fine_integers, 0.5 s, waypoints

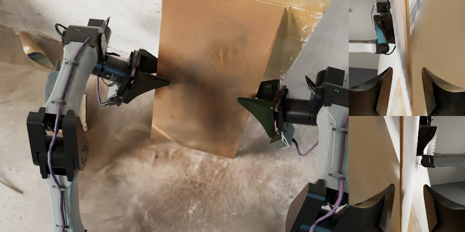R 448 -65 242, 2 94 -35, -95 13 28, 45. L 447 136 238, 11 -91 -40, 95 22 -24, 46. Camera 3 -18 1029, 40 12 -91, 28 -96 0
44836,-6477,24229,-12464,17376,11782,4531,44714,13588,23799,12090,17897,-10683,4562

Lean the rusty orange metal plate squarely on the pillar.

44976,-13746,27359,-11104,17879,10808,4632,45392,20447,26180,10789,18425,-9008,4587
